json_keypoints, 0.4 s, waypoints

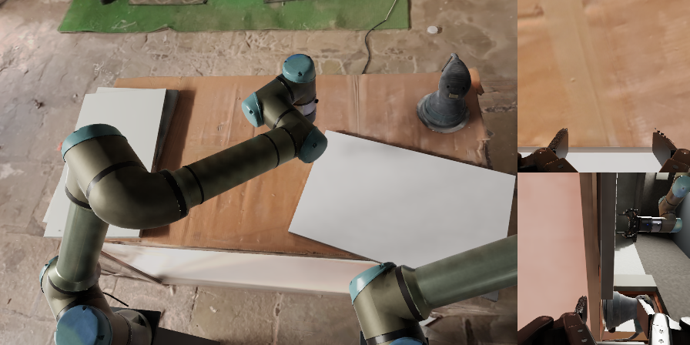R 485 -742 14, 47 88 0, 0 0 100, 56. L 605 -108 71, 0 1 -100, 96 -28 0, 87. Camera -9 -195 1073, 43 19 -88, 11 -98 -16
{"right": {"points": [428.8, -848.6, 14.5, 484.6, -742.5, -24.1, 484.8, -742.2, 51.9]}, "left": {"points": [604.8, -109.2, 191.5, 656.3, -123.5, 71.4, 553.2, -93.3, 71.6]}}

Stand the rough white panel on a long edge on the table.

{"right": {"points": [426.4, -804.0, 14.5, 482.2, -697.9, -24.2, 482.4, -697.6, 52.0]}, "left": {"points": [576.9, -80.5, 206.2, 628.6, -105.2, 87.8, 524.3, -79.3, 85.7]}}
